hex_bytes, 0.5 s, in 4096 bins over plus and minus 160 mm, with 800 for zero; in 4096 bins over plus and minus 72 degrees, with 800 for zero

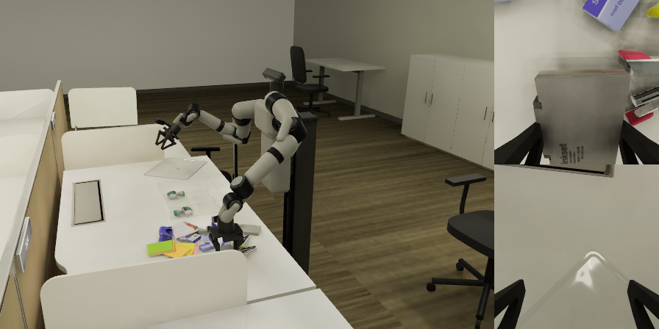R -449 678 2145, -64 68 -36, -48 1 88, 89. L -70 808 1318, 3 100 2, 94 -3 35, 60. Base. Camera 845, 0 34 94, 100 0 0

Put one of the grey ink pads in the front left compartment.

80080080080080080002CBC887449F8107ED9D4CA3800800800
